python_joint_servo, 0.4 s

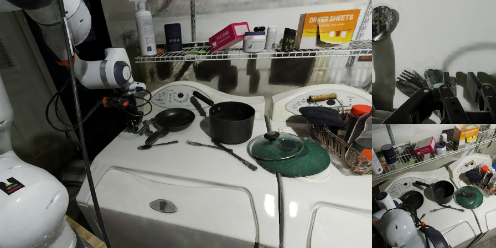R joints 5 8 18 -130 -5 137 26, 481 209 36, -2 -1 -100, -5 100 -1, 25. Camera -17 -374 460, 74 45 -50, 48 -87 -6
arm.servo_j([0.093, 0.148, 0.319, -2.274, -0.093, 2.395, 0.453])
arm.gripper.move(0.025)

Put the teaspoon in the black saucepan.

arm.servo_j([0.090, 0.209, 0.308, -2.261, -0.128, 2.464, 0.469])
